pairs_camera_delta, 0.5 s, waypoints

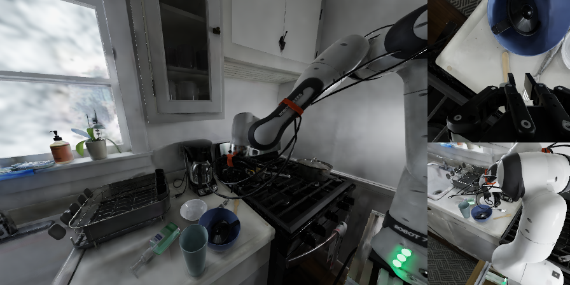R 98 220 552, -7 99 14, -93 -12 35, 22. Camera 495, -3 -97 -22

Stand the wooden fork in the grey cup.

position x=+6 y=+107 z=+44 rotation rx=+18.0 ry=-2.6 rz=-11.1 grip=+9
